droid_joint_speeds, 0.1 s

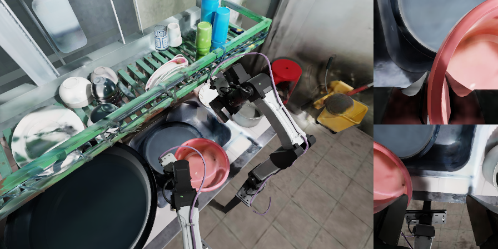R joints -12 86 110 -86 -4 -11, 279 -280 296, 46 -2 -89, 0 -100 2, 87. L joints -39 74 51 -20 -10 -26, 284 22 133, 67 -30 -68, -23 -95 20, 19. Camera 72 188 966, 37 -39 -84, -73 -68 0

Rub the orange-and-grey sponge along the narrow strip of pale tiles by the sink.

[0.00, 0.00, 0.00, 0.00, 0.00, 0.00, 0.00, 0.19, -0.11, 0.24, -0.36, 0.19, 0.14, 1.00]
